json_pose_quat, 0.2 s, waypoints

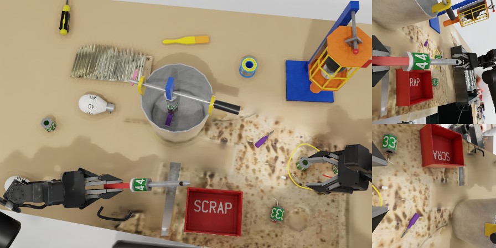R 343 -286 110, 0 73 -69, 100 -4 -5, 55. L 261 175 137, 21 -91 -37, -97 -15 -18, 12. Camera 159 1 1087, 27 3 -96, 10 -99 0
{"right": {"position": [0.343, -0.286, 0.110], "rotation": [0.290, -0.669, -0.629, -0.270], "gripper": 0.055}, "left": {"position": [0.261, 0.175, 0.137], "rotation": [0.305, 0.594, -0.574, 0.474], "gripper": 0.012}}

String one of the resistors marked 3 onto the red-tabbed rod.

{"right": {"position": [0.380, -0.407, 0.070], "rotation": [0.156, -0.700, -0.679, -0.157], "gripper": 0.056}, "left": {"gripper": 0.000}}
